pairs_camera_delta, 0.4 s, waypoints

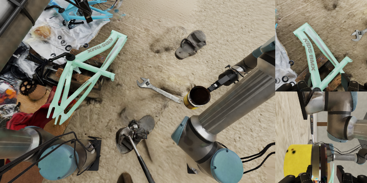R 372 -4 708, -85 50 -17, -2 -34 -94, 54. L -201 -297 515, 2 33 94, 52 80 -29, 65. Camera 762, -1 -33 -94

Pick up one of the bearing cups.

R: position x=+15 y=-14 z=-13 rotation rx=+0.5 ry=+0.0 rz=+0.0 grip=+21 | L: rotation rx=+0.0 ry=-0.1 rz=+0.0 grip=+1
